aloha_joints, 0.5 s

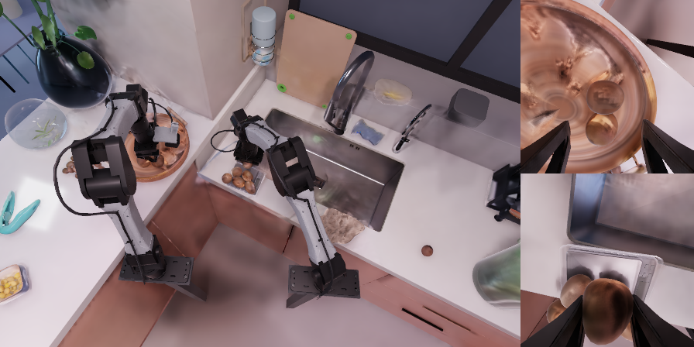R joints 32 146 114 -53 -1 42, 422 13 96, 6 6 -100, -17 -98 -7, 41. L joints 11 110 87 -66 0 89, 359 320 236, 2 0 -100, -98 -21 -2, 62. Camera -141 -50 1094, 46 1 -89, 7 -100 2
[0.190, 1.928, 1.525, -1.147, 0.000, 1.548, 0.64, 0.551, 2.553, 1.992, -0.932, -0.022, 0.726, 0.41]

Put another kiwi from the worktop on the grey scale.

[0.190, 1.928, 1.525, -1.147, 0.000, 1.548, 0.65, 0.557, 2.583, 2.004, -0.861, -0.001, 0.772, 0.38]
